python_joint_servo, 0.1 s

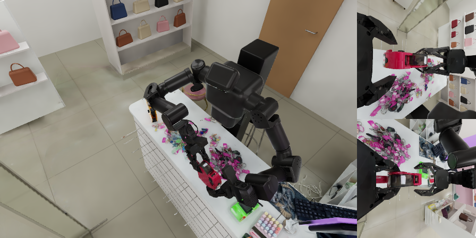R joints 106 -157 -112 -116 -78 69 -1, 344 154 169, 5 65 -76, 100 -9 -1, 47. L joints -5 44 8 -118 0 24 -101, 351 231 141, -6 -70 -71, -100 9 0, 103. Camera 808 438 1177, -46 -47 -75, -73 69 0
right.servo_j([1.857, -2.740, -1.960, -2.017, -1.360, 1.196, -0.019])
right.gripper.move(0.047)
left.servo_j([-0.084, 0.770, 0.144, -2.058, -0.004, 0.416, -1.767])
left.gripper.move(0.103)

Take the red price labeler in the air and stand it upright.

right.servo_j([1.854, -2.745, -1.959, -2.013, -1.358, 1.195, -0.020])
right.gripper.move(0.002)
